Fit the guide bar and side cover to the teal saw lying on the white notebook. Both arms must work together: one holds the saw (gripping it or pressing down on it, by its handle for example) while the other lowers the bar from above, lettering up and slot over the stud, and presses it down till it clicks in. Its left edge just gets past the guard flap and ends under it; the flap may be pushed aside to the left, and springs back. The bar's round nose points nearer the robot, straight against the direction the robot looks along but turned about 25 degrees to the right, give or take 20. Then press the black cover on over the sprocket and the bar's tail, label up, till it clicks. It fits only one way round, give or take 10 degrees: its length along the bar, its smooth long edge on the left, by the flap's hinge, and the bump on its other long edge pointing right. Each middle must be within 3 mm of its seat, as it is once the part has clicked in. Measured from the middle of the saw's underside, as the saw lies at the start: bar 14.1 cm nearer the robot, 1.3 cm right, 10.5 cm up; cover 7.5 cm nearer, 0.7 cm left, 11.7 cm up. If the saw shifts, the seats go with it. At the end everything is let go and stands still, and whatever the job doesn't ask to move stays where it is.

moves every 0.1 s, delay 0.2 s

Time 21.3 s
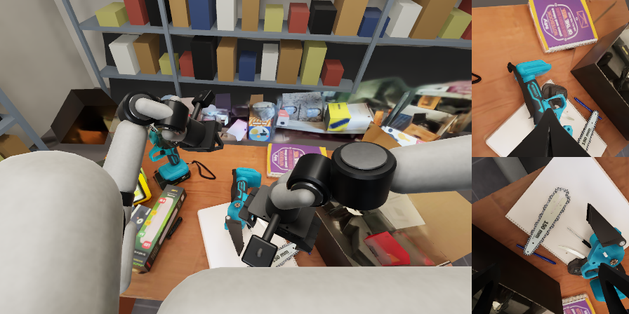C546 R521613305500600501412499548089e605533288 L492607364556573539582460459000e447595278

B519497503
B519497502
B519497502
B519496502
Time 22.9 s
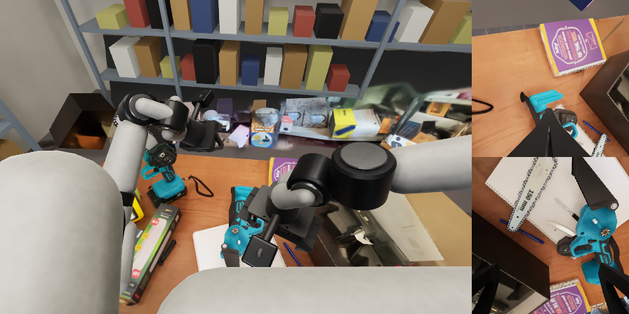C545 R519612304500600501413499549089e603532286 L490606364556573539581460458000e444594278

hold
hold
R501502498500493500474
R501505496500485500474
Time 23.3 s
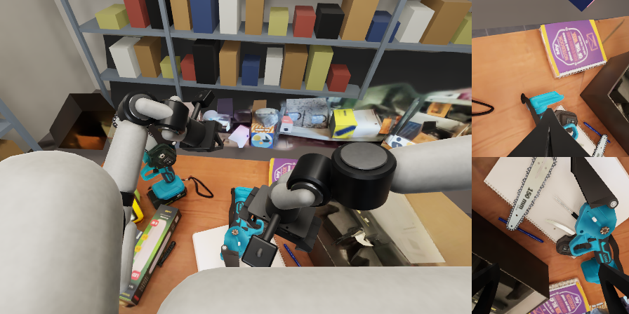C546 R521612303500600501413499550089e605532284 L493606362556573538581460457000e447594277

R501507496500481500486
R502507496500481499500e495487502
R502506497501481500500e493485503
R500504498501481500500
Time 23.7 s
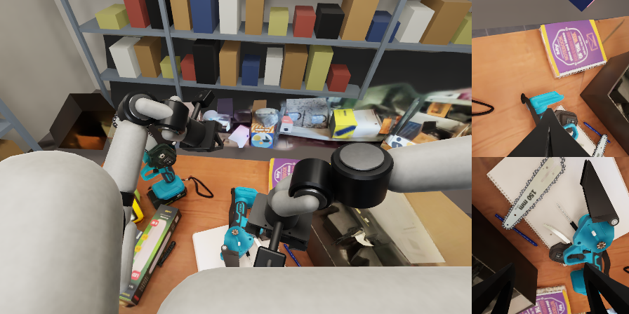C546 R521615301499600499405500531061e605531284 L493606362556573538581460457000e447594277

R500505497501481500500
R500506497501481500500
R500506496500481500500
R500506496501481500500e491493507
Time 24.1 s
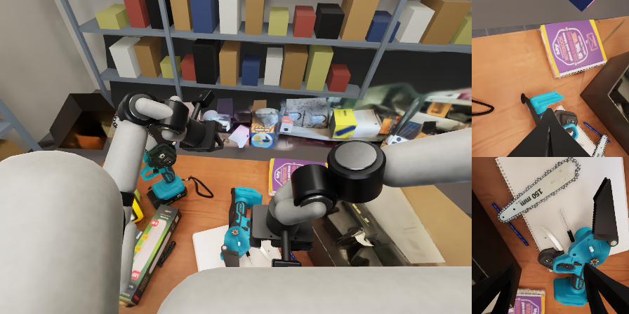C546 R521618299499600500400499504061e603528285 L493606362556573538581460457000e447594277

R501506496501481500500e490492507
R500505497501480499500
R500505498501480499500
R500506496500480500500
